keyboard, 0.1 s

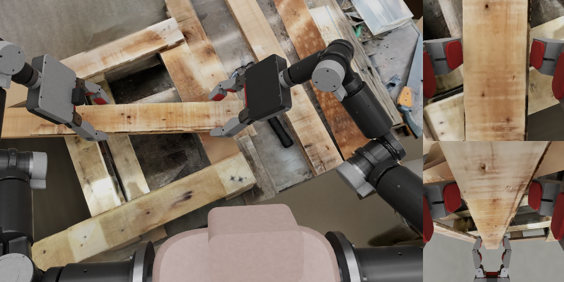R 1 1049 421, -65 76 -4, 3 -2 -100, 82. L -328 1053 412, 35 94 1, 0 1 -100, 83. Camera 1213, -1 95 31, 100 1 0

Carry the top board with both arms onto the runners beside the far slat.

R> a5 w1 x50 L> a6 w1 x49
